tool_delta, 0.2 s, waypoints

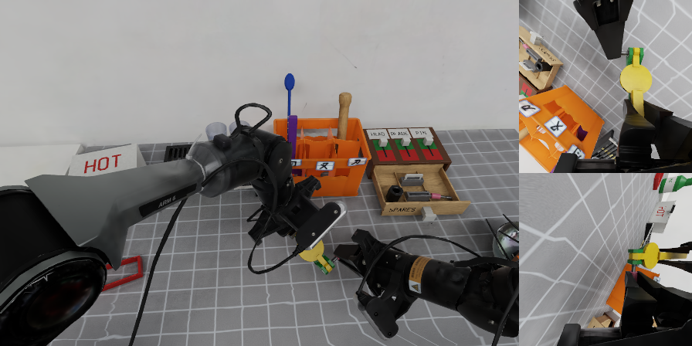R 132 511 256, -59 59 56, -50 -80 31, 11. L 45 487 297, 23 97 10, -76 24 -60, 15. Camera 589, -3 75 66, 100 3 0

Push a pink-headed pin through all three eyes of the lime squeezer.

R507501502499501500489 L500498500501500500485
